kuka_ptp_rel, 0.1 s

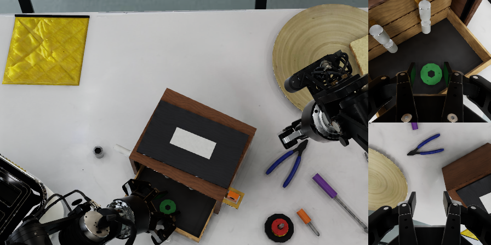R joints 111 -38 -39 84 -56 44 1, 423 -215 216, 23 13 -96, -49 87 0, 47. L joints -38 21 -9 -87 -56 23 -7, 323 30 30, 30 -54 -79, -88 -48 0, 47. Camera 101 5 1175, 33 -1 -94, -3 -100 0

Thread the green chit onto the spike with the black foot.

R: GRIP(47.7)
L: PTP_REL {A1 -0.10, A2 -0.02, A3 -0.02, A4 0.00, A5 0.00, A6 0.09, A7 0.02}
L: GRIP(43.7)
